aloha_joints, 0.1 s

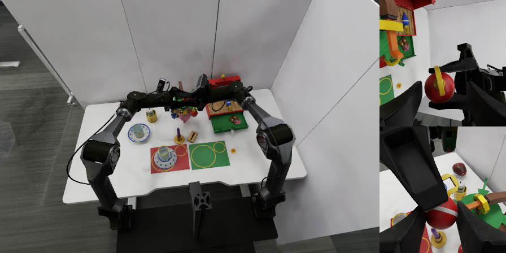R joints 17 108 -89 70 58 -84, 407 -12 291, 21 89 -42, 96 -27 -11, 37. L joints -18 106 -85 -80 56 18, 405 -2 300, 21 -93 -31, -3 -32 95, 55. Camera -181 10 975, 55 -2 -84, -7 -100 -1
[-0.322, 1.852, -1.485, -1.398, 0.984, 0.308, 0.55, 0.298, 1.891, -1.554, 1.214, 1.016, -1.460, 0.37]

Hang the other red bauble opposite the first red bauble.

[-0.340, 1.869, -1.488, -1.406, 0.954, 0.315, 0.56, 0.298, 1.891, -1.554, 1.214, 1.016, -1.460, 0.00]
